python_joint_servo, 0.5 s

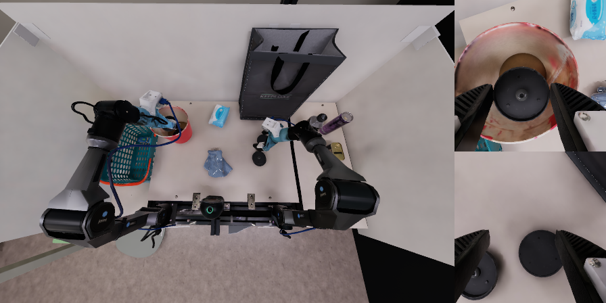R joints -6 103 -63 39 50 -82, 371 -200 47, 21 46 -86, 82 -56 -10, 85. L joints -3 92 -83 -5 63 17, 396 246 175, 39 -11 -92, -32 -95 -2, 71. Camera 110 -25 690, 28 0 -96, 1 -100 0
right.servo_j([-0.099, 1.796, -1.099, 0.673, 0.876, -1.439])
right.gripper.move(0.085)
left.servo_j([-0.054, 1.604, -1.457, -0.096, 1.096, 0.301])
left.gripper.move(0.071)

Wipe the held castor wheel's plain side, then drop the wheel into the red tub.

right.servo_j([-0.149, 1.744, -1.158, 0.592, 0.916, -1.407])
right.gripper.move(0.086)
left.servo_j([-0.045, 1.577, -1.464, -0.098, 1.027, 0.300])
left.gripper.move(0.094)
